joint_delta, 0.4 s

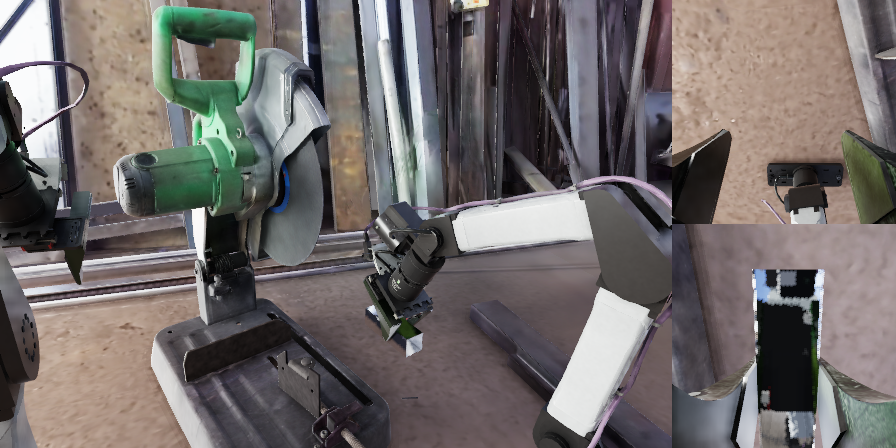R joints 27 82 59 -35 7 8, 305 -176 115, 52 13 -84, 27 -96 1, 39. L joints 11 85 110 -87 5 10, 274 355 311, 49 1 -87, -1 -100 -1, 87. Camera -321 118 577, 90 -26 -35, -27 -96 1

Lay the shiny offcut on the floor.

R471576434649452446461
